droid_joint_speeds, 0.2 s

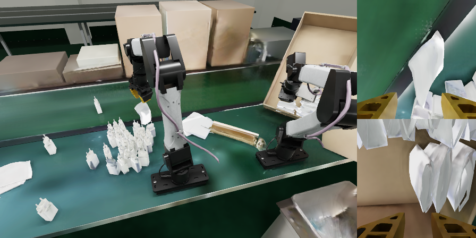R joints -24 54 35 -32 17 106, 223 -360 143, 44 -51 -74, -53 52 -67, 23. L joints 12 106 90 -67 -3 68, 365 299 139, 11 10 -99, -82 -55 -14, 39. Camera -361 305 613, 74 -19 -65, -24 -97 0

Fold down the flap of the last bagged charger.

[0.29, 0.03, 0.33, -0.43, 0.01, 0.01, 0.77, 0.00, 0.00, -0.14, 0.13, 0.00, 0.00, 0.59]
